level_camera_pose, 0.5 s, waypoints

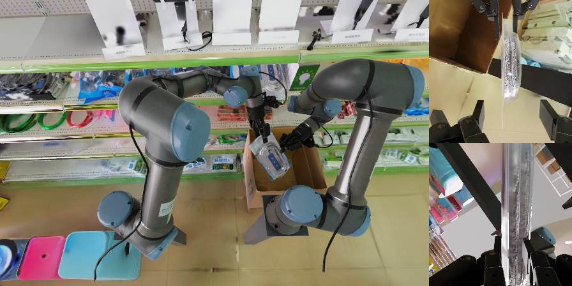R 298 985 472, -79 19 -58, 39 -57 -72, 23. L 194 890 486, 25 83 -49, 38 -55 -74, 61. Camera 953, -2 89 46, 100 2 0
R574746368421519442539443428023 L549723372525583451538445426061

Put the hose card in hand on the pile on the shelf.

R575746368421519442539443428000 L549723371525583451538445426005
